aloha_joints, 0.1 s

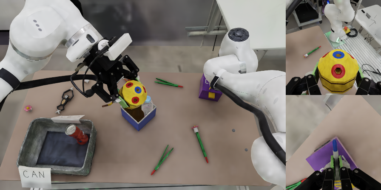R joints 45 13 -44 -115 -3 136 52, 632 -411 121, 19 -18 -97, -70 -72 -1, 10. L joints -37 -8 11 -99 -52 81 92, 322 12 453, -51 -64 -58, -82 56 12, 73. Camera 28 -5 952, 51 -2 -86, -2 -100 0
[-0.638, -0.141, 0.190, -1.720, -0.911, 1.410, 1.614, 0.83, 0.788, 0.225, -0.764, -2.015, -0.053, 2.369, 0.901, 0.11]

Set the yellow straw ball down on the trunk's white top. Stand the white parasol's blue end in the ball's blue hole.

[-0.619, -0.019, 0.241, -1.641, -1.017, 1.316, 1.723, 0.37, 0.788, 0.225, -0.764, -2.015, -0.053, 2.369, 0.901, 0.00]
